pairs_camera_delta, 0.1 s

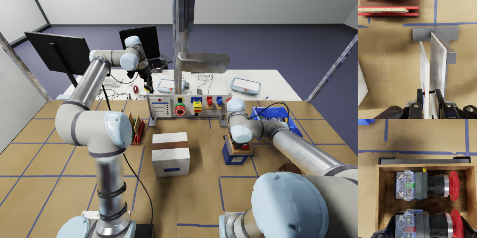R 330 140 899, 26 65 71, 3 73 -68, 78. L -176 -183 993, 17 66 73, 0 -74 67, 17. Camera 926, 0 -68 -73

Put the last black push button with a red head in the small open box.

R: rotation rx=+0.0 ry=+0.0 rz=+0.0 grip=+10 | L: position x=+0 y=+0 z=+0 grip=+1
